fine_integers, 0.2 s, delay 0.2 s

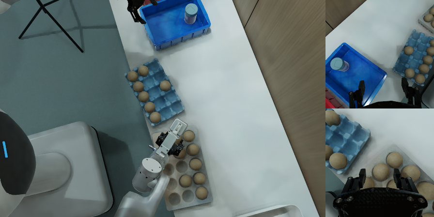R 550 -52 107, 46 40 -79, 67 -74 2, 49. L 582 363 262, 46 -45 -77, -71 -71 0, 71. Camera 470 -191 1230, 7 22 -97, 96 -29 0
55006,-5223,10655,-25947,-10129,-8915,4942,58249,36281,26242,25214,-10490,9224,7100

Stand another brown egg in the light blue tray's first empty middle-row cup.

56070,-9932,8095,-26517,-8306,-9594,5008,58241,36307,26235,25215,-10489,9235,7100
